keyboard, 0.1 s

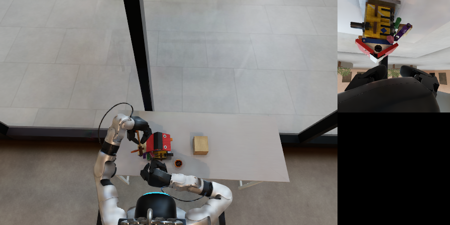R -57 884 200, -24 52 82, -96 1 -29, 25, tips -20 71 129, -21 102 123, -51 43 53. L -113 833 278, 0 75 -67, 83 37 42, 6, tips 18 76 122, 13 84 121, 47 33 51. Camera 1110, 1 89 45, 100 -2 0

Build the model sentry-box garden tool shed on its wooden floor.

R> a9 f3 i1 e1 l1 z6 L> d1 f12 x6
